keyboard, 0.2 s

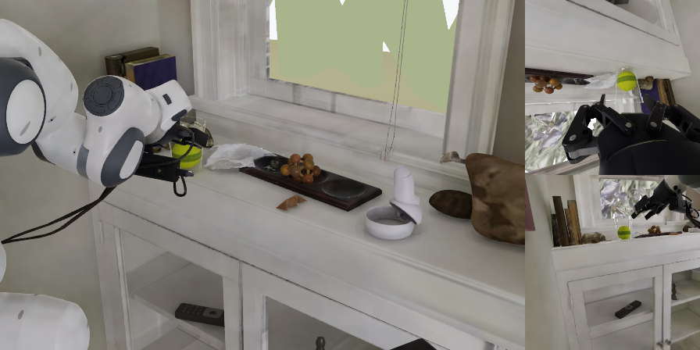R -171 454 1274, 24 52 82, -95 -5 31, 87. Camera 550, 0 38 92, 100 0 0

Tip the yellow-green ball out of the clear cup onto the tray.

> a7 f1 w5 i2 l1 x1
